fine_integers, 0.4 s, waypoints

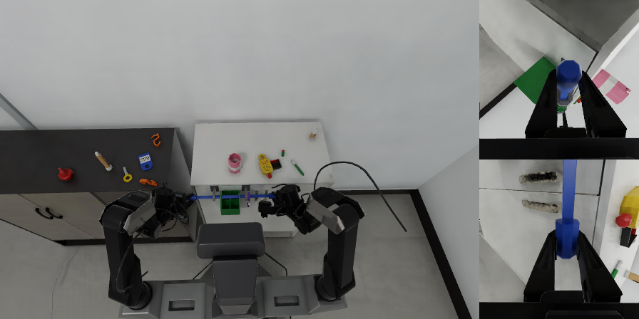R 330 -167 -16, 68 29 -68, 71 -1 70, 22. L 331 162 -13, 62 -49 -61, 70 -1 72, 22. Camera -81 -7 958, 52 -3 -86, -4 -100 1
32979,-16745,-1602,17351,19404,10393,2207,33142,16219,-1286,17550,13945,2586,2179

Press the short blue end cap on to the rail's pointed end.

32991,-16676,-1641,17364,19426,10418,0,33072,17167,-1003,17613,13645,2348,0
